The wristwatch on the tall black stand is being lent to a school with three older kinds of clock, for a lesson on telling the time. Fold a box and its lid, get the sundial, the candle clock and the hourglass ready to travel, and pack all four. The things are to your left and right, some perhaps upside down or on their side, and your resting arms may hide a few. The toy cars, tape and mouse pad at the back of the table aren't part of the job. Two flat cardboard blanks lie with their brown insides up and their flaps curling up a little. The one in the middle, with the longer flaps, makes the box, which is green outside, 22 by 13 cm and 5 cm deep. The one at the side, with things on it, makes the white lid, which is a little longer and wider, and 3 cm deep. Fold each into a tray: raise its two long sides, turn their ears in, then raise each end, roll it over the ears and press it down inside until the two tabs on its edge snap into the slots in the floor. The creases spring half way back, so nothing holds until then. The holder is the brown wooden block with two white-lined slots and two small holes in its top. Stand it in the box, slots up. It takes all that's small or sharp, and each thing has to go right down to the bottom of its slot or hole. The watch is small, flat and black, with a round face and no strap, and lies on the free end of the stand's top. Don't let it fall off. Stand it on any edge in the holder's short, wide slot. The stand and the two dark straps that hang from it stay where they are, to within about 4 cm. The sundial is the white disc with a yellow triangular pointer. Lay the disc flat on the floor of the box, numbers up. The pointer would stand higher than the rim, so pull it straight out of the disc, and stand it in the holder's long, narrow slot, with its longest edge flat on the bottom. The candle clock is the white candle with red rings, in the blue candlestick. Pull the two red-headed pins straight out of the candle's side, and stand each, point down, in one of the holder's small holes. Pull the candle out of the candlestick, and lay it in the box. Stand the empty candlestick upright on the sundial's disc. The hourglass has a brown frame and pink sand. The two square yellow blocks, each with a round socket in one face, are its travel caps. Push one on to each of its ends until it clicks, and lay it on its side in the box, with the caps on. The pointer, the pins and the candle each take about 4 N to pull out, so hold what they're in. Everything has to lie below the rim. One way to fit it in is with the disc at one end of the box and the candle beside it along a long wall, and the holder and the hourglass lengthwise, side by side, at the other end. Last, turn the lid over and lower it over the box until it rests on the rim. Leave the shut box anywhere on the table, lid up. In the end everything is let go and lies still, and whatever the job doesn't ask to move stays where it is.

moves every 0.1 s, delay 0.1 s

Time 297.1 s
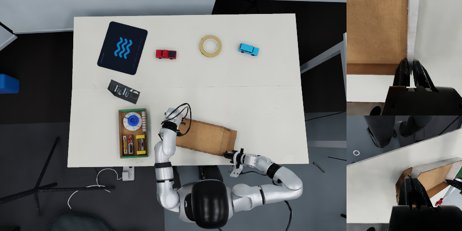C584 R559804232452587511415450518000e607729205 L500805275500600500403500524009e490737241

R498484517
R506471513
R509475521
R507486531
R506495531
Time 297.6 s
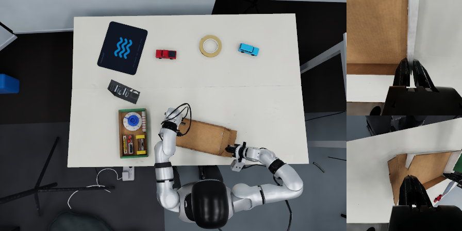C584 R561797240452587510415451517000e607728207 L500805275500600500403500524009e490737241

R509496534
R509496537
R508495535
R510495536
R510495539
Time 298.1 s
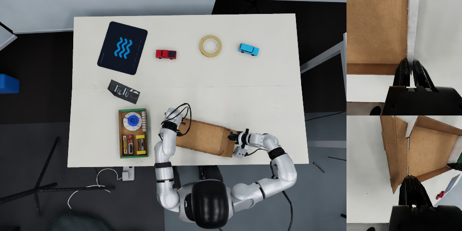C584 R565797253451587509415450518000e604734216 L500805275500600500403500524009e490737241

R510495536
R511505527
R508514522
R503515511
R501511501
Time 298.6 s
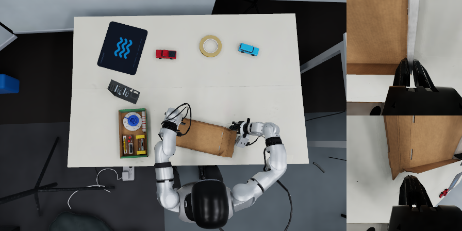C584 R568802264451587508415451518000e598740225 L500805275500600500403500524009e490737241

R494503492e510506487
R488496490503500501500e511503484
R481490491503500502500
R476488494504500503500
R484475495504500504500
